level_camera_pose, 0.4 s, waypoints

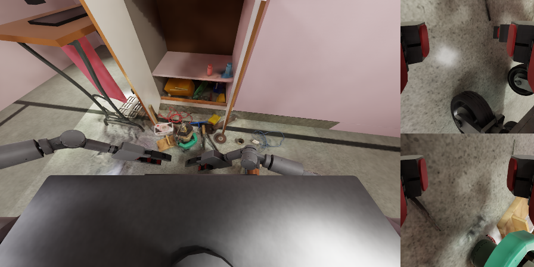R -52 848 245, -67 74 4, -73 -67 10, 106. L -257 762 263, 68 73 5, 73 -68 -6, 106. Base. Camera 931, 0 84 54, 100 0 0
R487712311433574504427433510106 L436691316568573505573432494106 B500500500

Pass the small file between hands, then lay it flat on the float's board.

R488713315433574498426433503106 B500500499
